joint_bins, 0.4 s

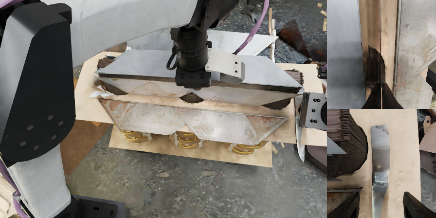R joints -8 76 36 -26 -2 -6, 279 -262 57, 41 -2 -91, -3 -100 0, 45. L joints -34 116 90 -62 9 55, 310 -8 74, -6 -14 -99, -100 0 6, 1. Camera 48 -4 542, 38 13 -92, 14 -99 -8

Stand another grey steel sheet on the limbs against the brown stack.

129 127 127 129 128 130 127 128 128 128 128 128 128 0
